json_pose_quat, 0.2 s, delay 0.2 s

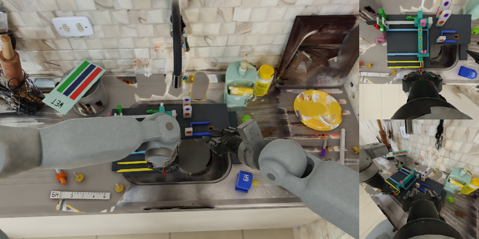R 496 -166 178, 59 42 -69, 57 -82 0, 35. L 416 -25 90, 6 -1 -100, 1 -100 1, 8. Camera 126 -62 952, 48 -2 -88, -4 -100 0
{"right": {"position": [0.496, -0.166, 0.178], "rotation": [0.120, -0.878, -0.276, -0.373], "gripper": 0.035}, "left": {"position": [0.416, -0.025, 0.090], "rotation": [0.004, 0.999, 0.007, 0.032], "gripper": 0.008}}

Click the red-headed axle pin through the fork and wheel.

{"right": {"rotation": [0.119, -0.878, -0.277, -0.373], "gripper": 0.034}, "left": {"position": [0.425, -0.025, 0.089], "rotation": [0.003, 0.999, 0.007, 0.031], "gripper": 0.000}}
